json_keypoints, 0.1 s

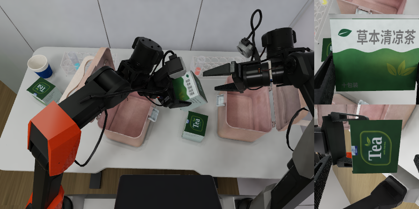R 326 -154 286, 16 84 -51, 12 -53 -84, 100. L 317 -72 250, 19 -84 -51, -97 -23 1, 79. Camera 2 9 776, 46 -1 -89, 1 -100 2
{"right": {"points": [306.7, -255.1, 347.7, 318.3, -121.9, 336.7, 332.7, -185.5, 236.1]}, "left": {"points": [293.6, 28.4, 311.0, 268.5, -83.5, 250.2, 365.0, -61.0, 249.6]}}

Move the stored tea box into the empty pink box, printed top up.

{"right": {"points": [306.5, -246.2, 339.1, 318.2, -112.7, 328.8, 332.4, -176.5, 227.1]}, "left": {"points": [293.6, 28.4, 310.9, 270.3, -83.1, 250.1, 363.2, -61.4, 249.6]}}
